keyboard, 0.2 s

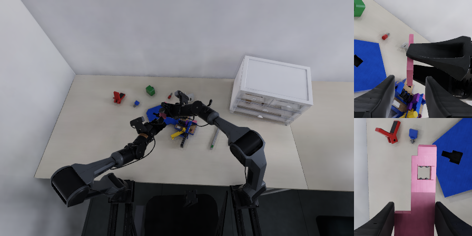R -72 812 453, -73 62 28, 63 77 -5, 41. L -99 795 398, 36 40 84, 77 -63 -3, 31. Camera 992, -1 89 46, 100 1 0

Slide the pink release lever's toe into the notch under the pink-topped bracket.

R> r2 s1 x11 L> d2 f3 w6 l1
